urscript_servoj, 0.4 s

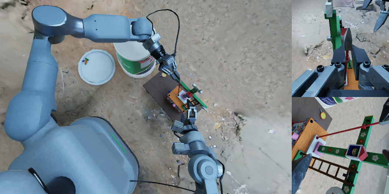R joints 24 19 -70 125 -4 -7 -27, 455 -74 474, 50 61 -62, 47 41 78, 100. L joints -18 -39 72 -78 -72 -12 57, 515 38 490, 0 -96 -29, -100 0 -1, 10. Camera 274 3 1205, 9 11 -99, 77 -64 0
servoj([0.4116, 0.3239, -1.2290, 2.1896, -0.0736, -0.1149, -0.4705]) # right
rq_move(4) # right
servoj([-0.3098, -0.6728, 1.2484, -1.3640, -1.2520, -0.2153, 1.0013]) # left
rq_move(231) # left

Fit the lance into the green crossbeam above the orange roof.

rq_move(0) # right
servoj([-0.3012, -0.6796, 1.2510, -1.3562, -1.2491, -0.2234, 0.9973]) # left
rq_move(255) # left
